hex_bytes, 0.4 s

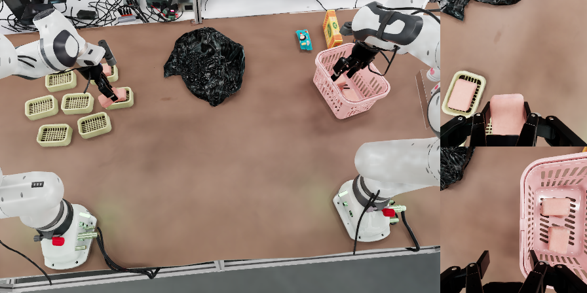R 422 891 722, -26 97 -3, 90 25 37, 68. L -429 946 698, 27 96 -10, 44 -21 -87, 55. Camera 1116, -2 90 45, 100 2 0

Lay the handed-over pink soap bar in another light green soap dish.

735A2586364477A8224125BA7B288A93769E8DCD75
